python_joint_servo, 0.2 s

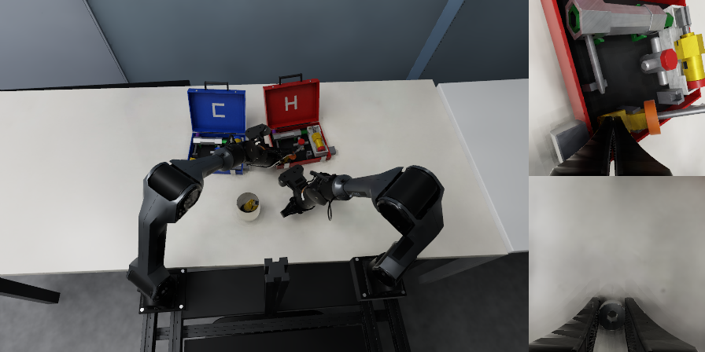R joints 42 99 -36 -5 16 13, 225 -104 13, 22 13 -97, 52 -85 0, 22. L joints -35 118 -74 -41 17 -4, 381 -58 29, 33 -59 -74, -14 -80 58, 0. Camera -153 26 922, 47 -3 -88, -5 -100 0
right.servo_j([0.727, 1.725, -0.636, -0.080, 0.288, 0.229])
right.gripper.move(0.022)
left.servo_j([-0.618, 2.068, -1.297, -0.707, 0.293, -0.067])
left.gripper.move(0.000)

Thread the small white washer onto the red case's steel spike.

right.servo_j([0.648, 1.607, -0.707, 0.080, 0.466, 0.111])
right.gripper.move(0.009)
